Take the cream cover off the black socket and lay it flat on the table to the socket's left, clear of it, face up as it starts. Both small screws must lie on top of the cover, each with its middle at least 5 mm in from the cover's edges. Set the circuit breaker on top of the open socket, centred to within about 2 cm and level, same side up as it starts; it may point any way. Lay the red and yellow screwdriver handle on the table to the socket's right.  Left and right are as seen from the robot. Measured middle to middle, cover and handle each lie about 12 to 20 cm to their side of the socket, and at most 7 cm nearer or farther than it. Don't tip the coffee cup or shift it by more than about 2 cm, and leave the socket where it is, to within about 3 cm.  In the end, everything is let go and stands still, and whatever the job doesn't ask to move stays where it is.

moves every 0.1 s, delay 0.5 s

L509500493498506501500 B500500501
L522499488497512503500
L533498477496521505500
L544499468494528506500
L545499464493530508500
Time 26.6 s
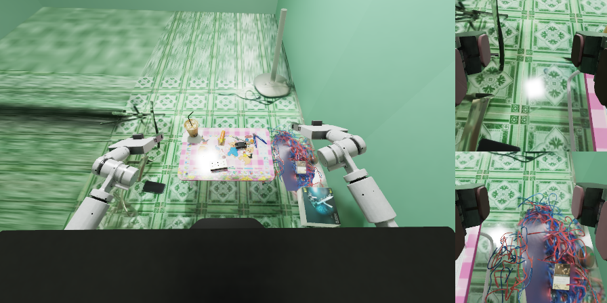C560 R602704414499568574600502500101e613644253 L389715403499566575600499502102e383647238 E500560

L548500462492531508500
L549498464492532508500
L548498464492532507500
L548498464492531507500
L548497466493531508500
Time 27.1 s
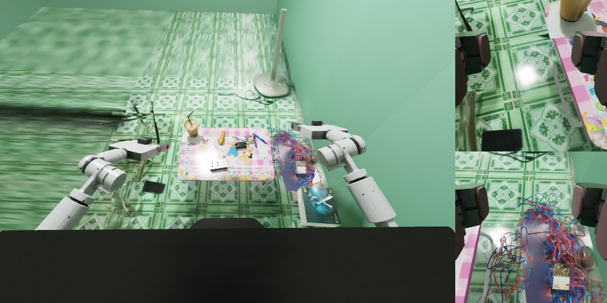C560 R602704415499568574600502500101e613644253 L404716390518573565595505468102e363641240 E500560

L548497468493530507500e506475559
L545496471493528506500e517479556
L533496480496520504500
L524496489498513502500
L514498494499507501500
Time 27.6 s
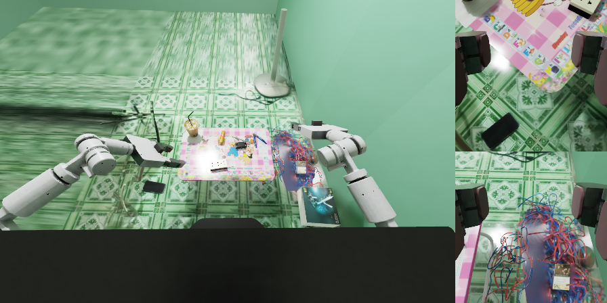C560 R602704415499568574600502500101e613644253 L431717368537586534559506419102e345627262 E500560

L507498500
L503499501
L503499500
L504499500
L504499501
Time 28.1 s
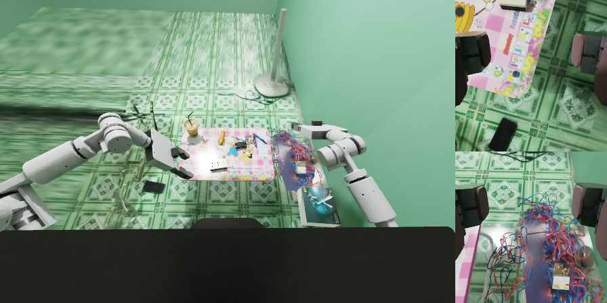C560 R602704415499568574600502500101e613644253 L447718355537592510524501403102e350620283 E500560

L502499500
hold
B505500496
B510500491
B515500487
B518500486
B520500483
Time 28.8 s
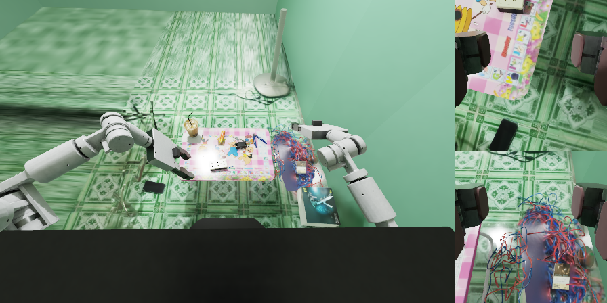C560 R602704415499568574600502500101e613644253 L447717355537592510523501403102e351619285 E500560

B520499481
B520499480
B520499480
B519499480
B519499480
B519499480
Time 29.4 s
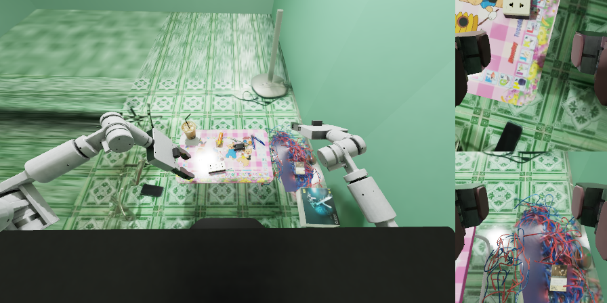C559 R606704413500568574600502498101e615644251 L451717355537592509522501402102e354619286 E500560

B520498480
B520498480
B520498480
B520498480
B520498479
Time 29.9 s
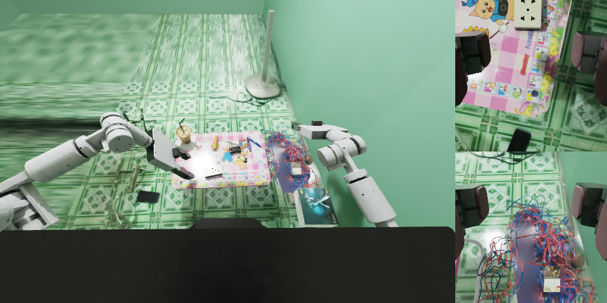C559 R606704413500568574600502498101e615644251 L451717355537592509522501402102e353619286 E500560

B520498479
B520498480
B520498480
B520498480
B520498480
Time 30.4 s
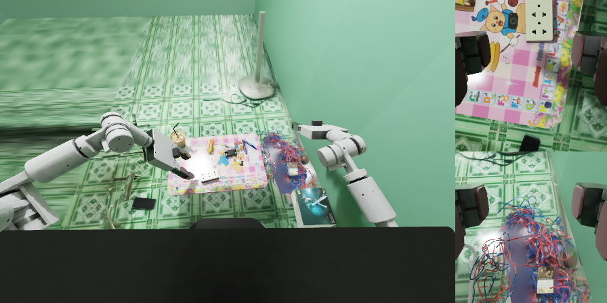C560 R608702410500568574600502499101e618643248 L453716352537592510522501403102e356618281 E500560

B520498479
B520499480
B519499480
B519499480
B519498480
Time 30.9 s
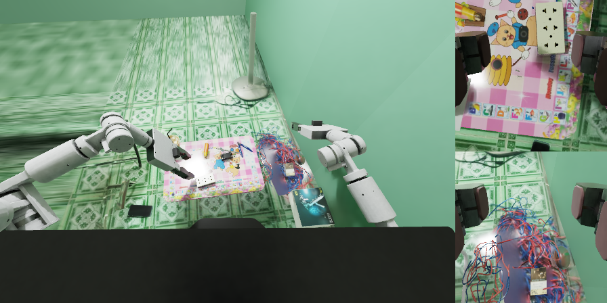C560 R603703415500568574600502499101e613644254 L448717357537592510523501403102e351619286 E500560

B520498479
B520498479
B520498479
B520498479
B515499485
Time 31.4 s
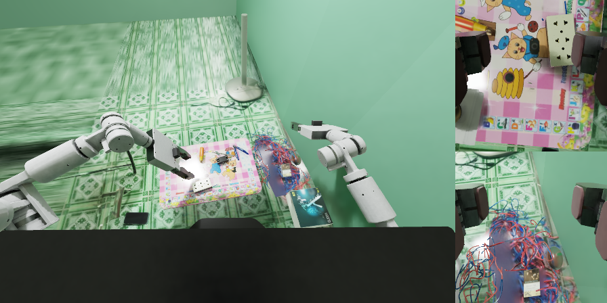C560 R605704413500568574600502498101e614644251 L450717356537592509522501402102e353620286 E500560

B510499489
B506499493
hold
hold
hold
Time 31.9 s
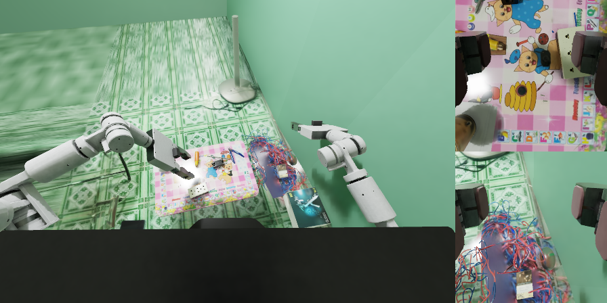C559 R608705415499568574600502499101e618646253 L453719356537592510523501403102e357621285 E500560

hold
hold
L504506491498498504500
L506513481497496508500
L513522467495493514500
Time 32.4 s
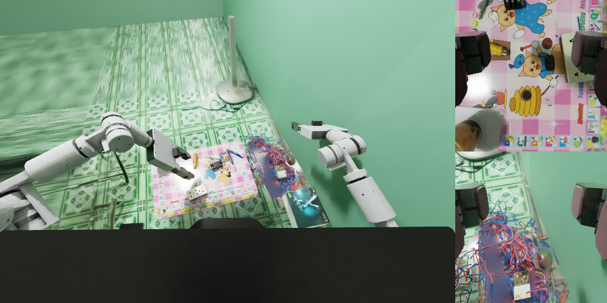C559 R608705415499568574600502500101e618646253 L453719355537592510523501403102e358622285 E500560

L517530455493491519500e572532499
L522531455493493518500e581533492
L523531457493492516500
L514526475496496509500
L507521492e525513482
L500512498e514512483
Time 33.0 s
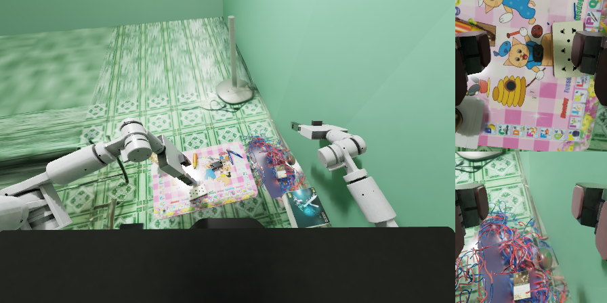C559 R608705415499568574600502500101e618646253 L455726346519598507532500405102e369626287 E500560

L503504495
hold
hold
hold
L501507503500502501479
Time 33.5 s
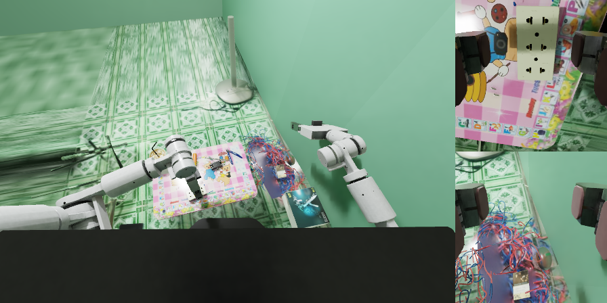C559 R608705415499568574600502500101e618646253 L461740333501600500540500408102e396636283 E500560

L502515505500504501479
L502517504e514507487
L500517501e515510482
L502513497
L501507498
L500503500500501500476e504504493
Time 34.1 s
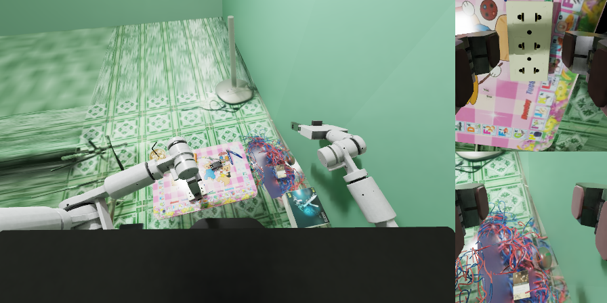C559 R608705415499568574600502500101e618646253 L461744332500600499538499408081e398637281 E500560

L500501500500501500476e504503493
L501500498
hold
hold
hold
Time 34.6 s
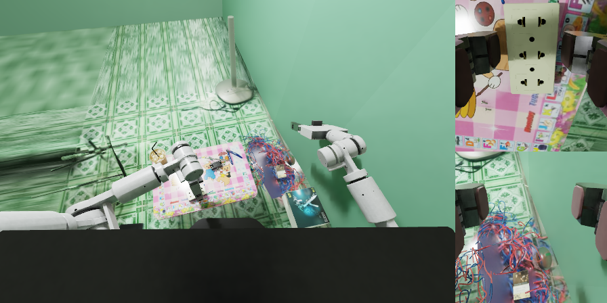C559 R608705415499568574600502500101e618646253 L462750333500600500536500407072e402639278 E500560

hold
hold
hold
hold
hold
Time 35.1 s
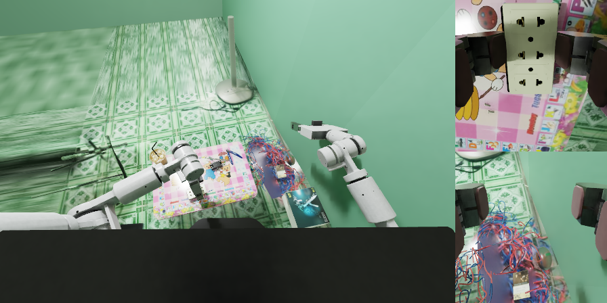C559 R608705415499568574600502500101e618646253 L462750333500600500536500407058e404640277 E500560

L500494500
L500487500
L500486501
L500487501e504502495
L500493501e505503494
L503498499
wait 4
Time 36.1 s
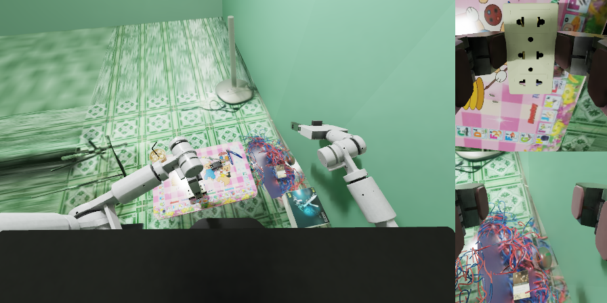C559 R608705415499568574600502500101e618646253 L462744333500600500536500407058e404640276 E500560

L489500494
L479500488500502499500
L463501479500504500500
L451500472500505500500e461512466
L447501468500506500500e458510461
L447502467500505500500
L451504469500505500500
